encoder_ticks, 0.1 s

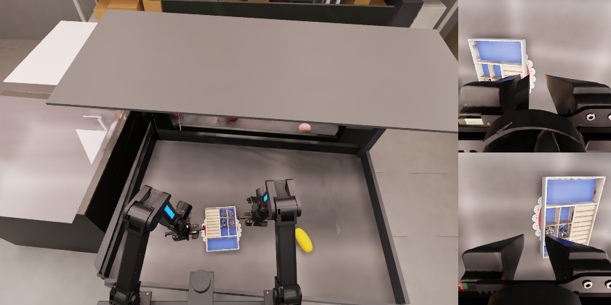R joints 4 139 64 -13 -16 1, 338 -181 146, 0 26 -97, -6 96 26, 29. L joints -23 133 51 1 11 -26, 282 89 147, 4 -25 -97, -6 97 -25, 35. Camera -93 -47 1344, 57 -2 -82, -1 -100 2
2089,3633,2777,1902,1868,2056,29,1786,3558,2626,2058,2177,1748,35

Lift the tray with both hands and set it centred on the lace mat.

done
